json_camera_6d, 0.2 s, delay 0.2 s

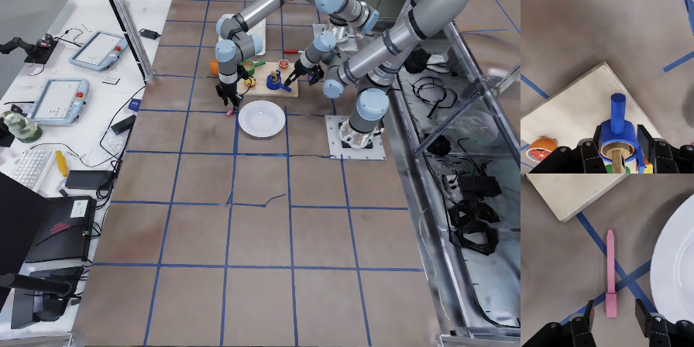R -139 -319 1251, -3 47 88, 81 53 -26, 49. L 140 -449 1293, -38 20 90, -58 70 -41, 41. Camera 1000, 3 -48 -88
{"right": {"position": [-0.139, -0.319, 1.251], "rotation": [0.587, -0.705, 0.398, 0.809, 0.527, -0.259], "gripper": 0.049}, "left": {"position": [0.140, -0.449, 1.293], "rotation": [0.716, 0.682, 0.148, -0.585, 0.702, -0.407], "gripper": 0.041}}

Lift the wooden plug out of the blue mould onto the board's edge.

{"right": {"position": [-0.048, -0.407, 1.251], "rotation": [0.587, -0.704, 0.400, 0.809, 0.528, -0.258], "gripper": 0.048}, "left": {"position": [0.140, -0.449, 1.293], "rotation": [0.716, 0.682, 0.147, -0.585, 0.702, -0.407], "gripper": 0.042}}
